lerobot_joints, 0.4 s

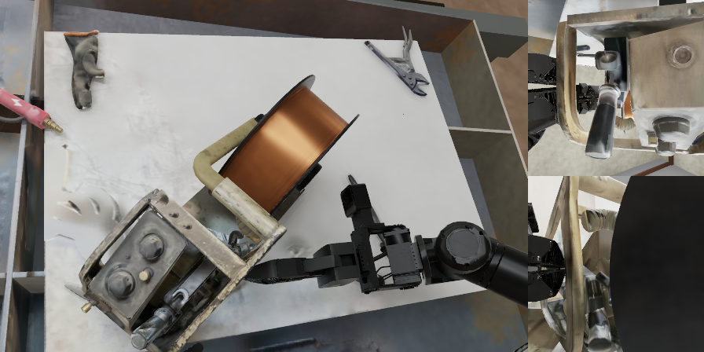R joints -41 -53 77 -99 -122 37 29, 286 30 185, -4 100 -6, 0 -6 -100, 0. L joints 63 51 -5 -126 101 7 -36, 186 110 168, 65 -76 -5, 3 -4 100, 0. Camera 166 195 850, 37 -27 -89, -9 -96 26
{"right_j1.pos": -41.5, "right_j2.pos": -52.7, "right_j3.pos": 77.2, "right_j4.pos": -98.5, "right_j5.pos": -121.9, "right_j6.pos": 37.0, "right_j7.pos": 29.4, "right_grip.pos": 0, "left_j1.pos": 62.8, "left_j2.pos": 50.9, "left_j3.pos": -4.9, "left_j4.pos": -126.3, "left_j5.pos": 100.6, "left_j6.pos": 7.5, "left_j7.pos": -35.7, "left_grip.pos": 0}

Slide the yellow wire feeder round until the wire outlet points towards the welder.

{"right_j1.pos": -40.3, "right_j2.pos": -52.2, "right_j3.pos": 76.0, "right_j4.pos": -99.5, "right_j5.pos": -123.7, "right_j6.pos": 32.2, "right_j7.pos": 27.3, "right_grip.pos": 0, "left_j1.pos": 60.8, "left_j2.pos": 54.7, "left_j3.pos": -1.1, "left_j4.pos": -124.1, "left_j5.pos": 104.6, "left_j6.pos": 10.0, "left_j7.pos": -37.1, "left_grip.pos": 0}
